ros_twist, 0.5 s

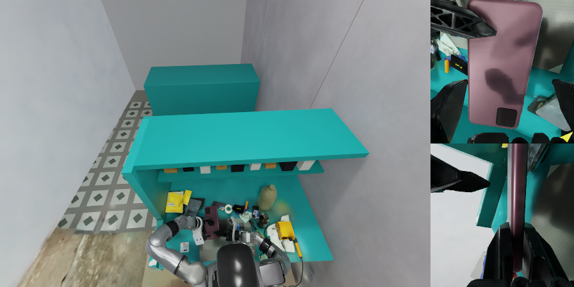R 215 50 95, 24 93 -28, 29 -34 -89, 9. L 246 98 136, 18 -42 -89, 0 90 -43, 80. Camera -60 63 1131, 67 -4 -74, -6 -100 -1

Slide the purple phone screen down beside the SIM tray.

right_twist: {linear: {x: 0.000, y: 0.000, z: 0.000}, angular: {x: 0.00, y: 0.00, z: 0.00}}
right_gripper: {position: 0.000}
left_twist: {linear: {x: 0.002, y: -0.004, z: -0.002}, angular: {x: -0.03, y: -0.02, z: 0.00}}
left_gripper: {position: 0.081}
